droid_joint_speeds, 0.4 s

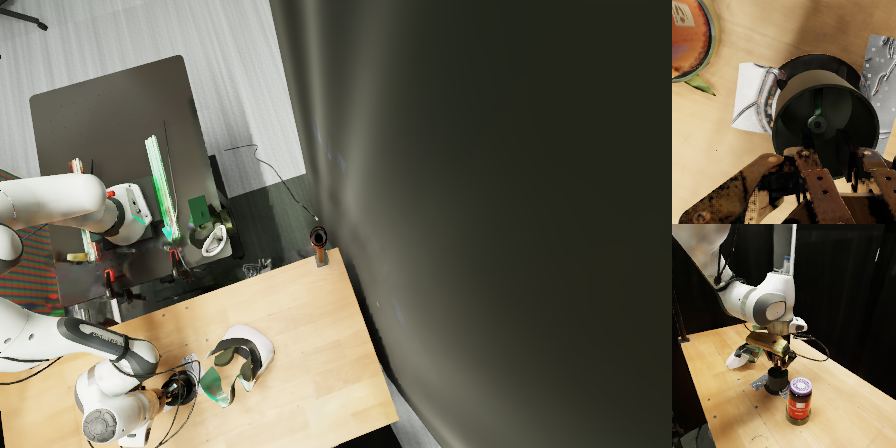R joints -9 26 17 -120 -14 147 -8, 580 79 80, 2 0 -100, -43 90 -1, 20. Camera 492 629 1258, -23 7 -97, 28 96 0

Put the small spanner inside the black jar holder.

[-0.04, -0.28, 0.07, 0.14, 0.18, -0.40, -0.13, 0.19]
